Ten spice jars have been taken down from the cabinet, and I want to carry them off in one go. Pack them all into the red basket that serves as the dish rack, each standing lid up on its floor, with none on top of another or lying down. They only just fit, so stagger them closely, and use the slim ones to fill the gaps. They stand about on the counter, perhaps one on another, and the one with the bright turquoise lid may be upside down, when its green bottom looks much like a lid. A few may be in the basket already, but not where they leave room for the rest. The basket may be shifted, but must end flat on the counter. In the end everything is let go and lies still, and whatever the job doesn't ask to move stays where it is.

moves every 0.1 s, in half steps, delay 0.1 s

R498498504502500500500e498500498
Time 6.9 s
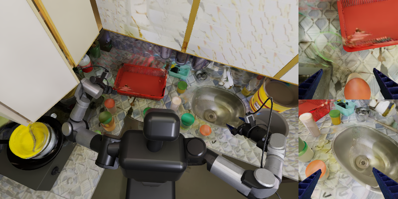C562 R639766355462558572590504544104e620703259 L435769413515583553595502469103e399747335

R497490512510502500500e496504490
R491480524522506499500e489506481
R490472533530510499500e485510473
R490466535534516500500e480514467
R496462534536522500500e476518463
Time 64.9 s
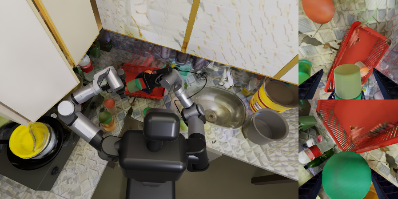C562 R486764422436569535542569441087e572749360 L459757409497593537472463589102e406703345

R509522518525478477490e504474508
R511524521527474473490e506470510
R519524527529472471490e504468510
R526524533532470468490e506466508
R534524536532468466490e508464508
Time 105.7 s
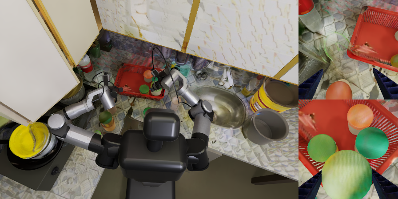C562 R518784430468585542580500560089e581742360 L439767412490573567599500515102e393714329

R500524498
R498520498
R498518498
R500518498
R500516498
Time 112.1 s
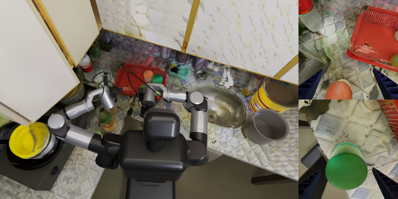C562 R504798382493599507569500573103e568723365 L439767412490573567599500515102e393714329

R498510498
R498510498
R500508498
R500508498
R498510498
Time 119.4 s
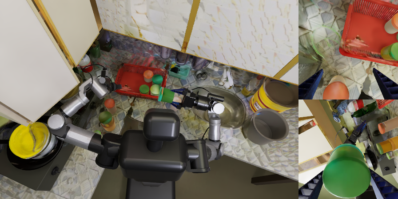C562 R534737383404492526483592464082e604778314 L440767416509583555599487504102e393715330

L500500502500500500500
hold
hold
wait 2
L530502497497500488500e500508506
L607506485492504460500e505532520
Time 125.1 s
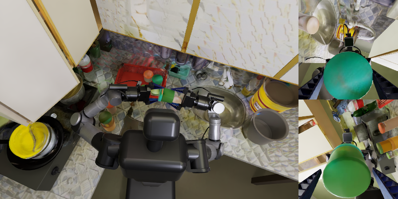C562 R535736383404492526483592464103e604778314 L526736386594526521517408535090e407749345

R530504497
R530504497
R530504497
R530504497
R528504497
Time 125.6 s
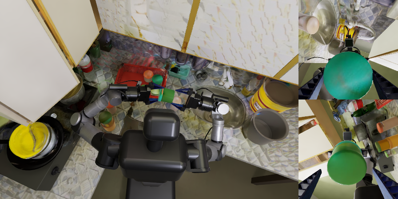C562 R542737381404492526483592464103e606777312 L526736386594526521517408535090e407749345

R524504497
R522504497
R522504499
R520502499
R518502499
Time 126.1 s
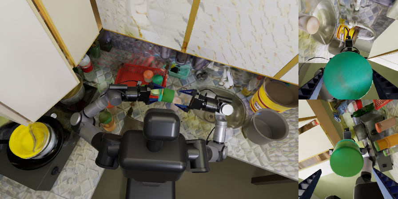C562 R548738380404492526483592464103e608776311 L526736386594526521517408535090e407749345

R516502497
R516502499
R514502499
R514502499
R512502499
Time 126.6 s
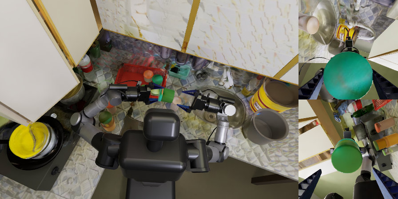C562 R551738380404492526483592464103e609775310 L526736386594526521517408535090e407749345

R510502500
R510500500
R510500500
R510502500
R510502500
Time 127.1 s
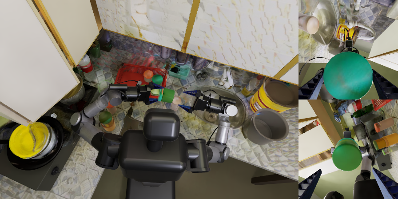C562 R553739379404492526483592464103e610775310 L526736386594526521517408535090e407749345

R510500500
R510500500
R510502500
R510502500
R508502500
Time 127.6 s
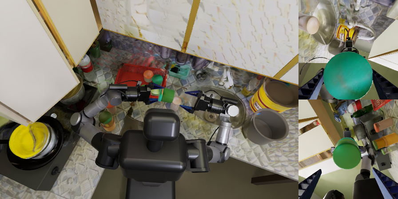C562 R555739379404492526483592464103e610775309 L526736386594526521517408535090e407749345

R508500500
R506500500
hold
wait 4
R498506500500500494500e504496500
R498524500497502482500e514488495
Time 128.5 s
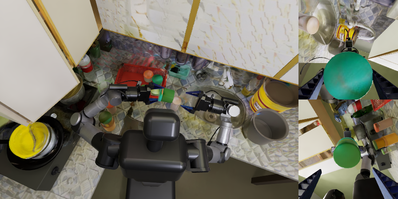C562 R556739379404493526484592464103e612773308 L526736386594526521517408535090e407749345

R496548502494506466500e525478489
R502570500494508450500e535468484
R514586499493510436500e543456482
R532598500494512426500e549444480
R554600499496514418500e549434478
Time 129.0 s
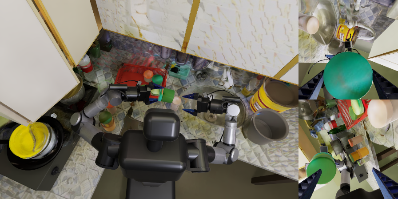C562 R559756379412535533520589459103e619765306 L526736386594526521517408535090e407749345

R578594498498516414500e547426478
R596578499502516412500e543418480
R610556501506514412500e537414482
R612530501510510415500e531412486
R606506505514508421500e523412489
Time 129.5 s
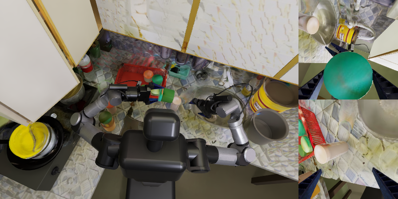C562 R585776381470584545572551452103e631744301 L526736386594526521517408535090e407749345

R594486507516504427500e516416493
R574470508517500435500e510422498
R555464509515496445500e504432502
R538464508514494457500e500446502
R522472507511496469500e500460502
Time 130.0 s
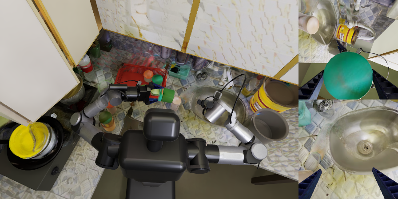C562 R606769384522578558589508454103e634725299 L526736386594526521517408535090e407749345

R510482504507496482500e498476504
R502494502502498494500e500492500
hold
hold
hold
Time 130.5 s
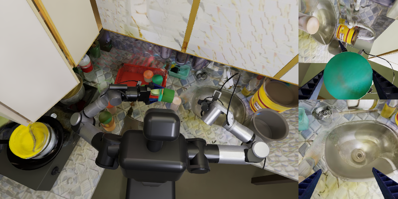C562 R609766384530573561590500456103e634720300 L526736386594526521517408535090e407749345

hold
L500504506502500504490e502498504
L497520524509500512490e509492512
L492540548519500523490e515488521
L485560571526502535490e521482529
L476572585532504544490e526474537
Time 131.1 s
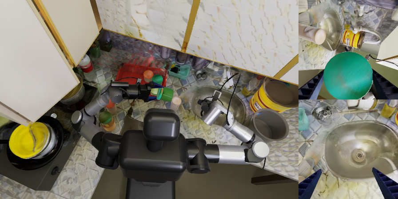C562 R609766384530573561590500456103e634720300 L524744395589538524533408522090e410746349

L463582598535504552490e530466539
L447586601533508560490e534462540
L427582604531510567490e538456540
L411570600527512569490e540452536
L396554591521512569490e540448534
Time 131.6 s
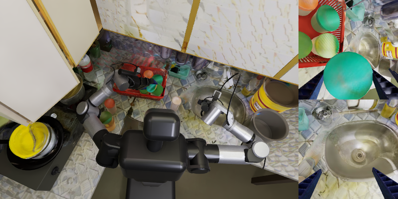C562 R609766384530573561590500456103e634720300 L509764419563570534576435494090e418738358

L388536578515512567490e537448528
L385518564511510564490e535450522
L390504549507508556490e531456517
L406494535502506546490e527462513
L429490522500504534490e520470509
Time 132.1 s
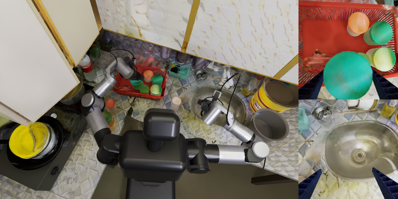C562 R609766384530573561590500456103e634720300 L477771437517591538597492478090e427725364

L458490510499502520490e512482505
L482496505498500508490e506492502
hold
hold
hold
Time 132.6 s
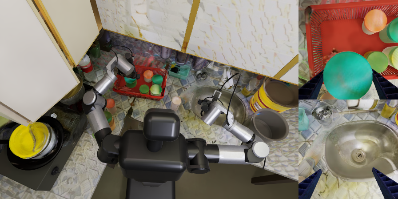C562 R609766384530573561590500456103e634720300 L472770438509592538597500477090e429722365

hold
L502512498
L500524498
L498524498
L496522498
L498526500
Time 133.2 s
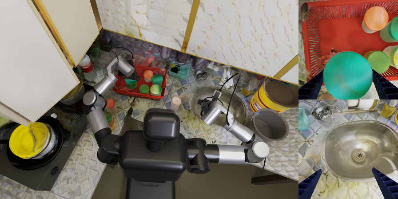C562 R609766384530573561590500456103e634720300 L473774438509592537597500477090e428724365

L496530500
L498530500
L500530500
L500530500e492506496
L498530500e492506496
